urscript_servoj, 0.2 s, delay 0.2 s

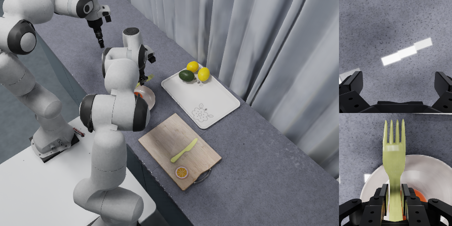R joints 33 24 15 -99 -10 122 8, 464 178 104, 2 -3 -100, -3 -100 2, 16. L joints 14 -8 12 -130 -4 118 4, 431 483 174, -3 -12 -99, -35 -93 12, 85. Camera -25 -664 1265, 35 43 -83, 78 -63 0
servoj([0.5703, 0.4254, 0.2650, -1.7267, -0.1695, 2.1332, 0.1398]) # right
rq_move(206) # right
servoj([0.2529, -0.1471, 0.2085, -2.2763, -0.0724, 2.0518, 0.0664]) # left
rq_move(1) # left

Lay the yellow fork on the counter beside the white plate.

servoj([0.7396, 0.6214, 0.2827, -1.5085, -0.1887, 2.0991, 0.3129]) # right
rq_move(255) # right
servoj([0.2899, -0.1368, 0.2326, -2.2494, 0.0344, 2.1152, 0.0926]) # left
